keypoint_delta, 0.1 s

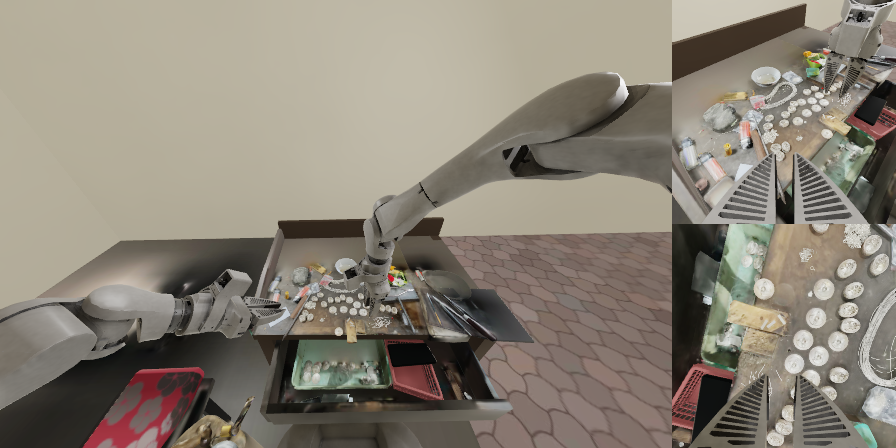R 107 616 403, -1 100 1, -26 -1 97, 32. L -175 507 332, 51 71 49, 69 0 -72, 19. Base. Camera 662, -1 55 84, 100 2 0

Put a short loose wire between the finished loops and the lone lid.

R504501495500499492501500501 L500500500503500497497500503 B500500500
